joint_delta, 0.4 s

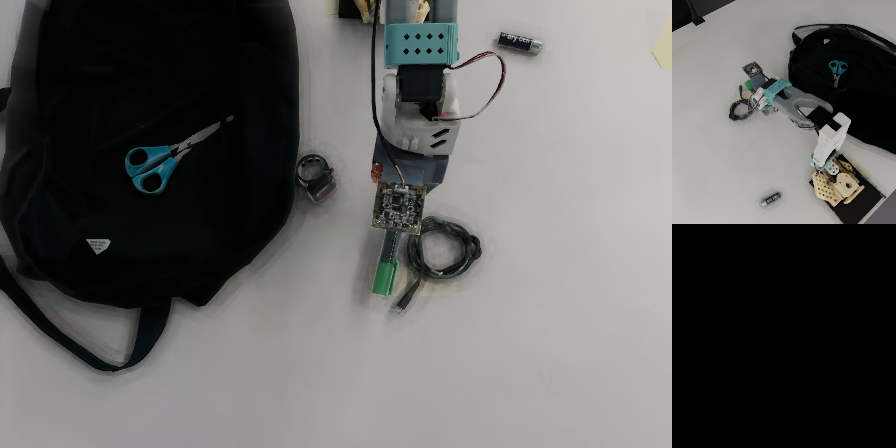R joints -4 9 14 49 -97, 243 9 37, 30 2 -95, 10 99 5, 16. Camera 380 -23 534, -20 -5 -98, -6 100 -4

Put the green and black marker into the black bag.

R502498494505500484
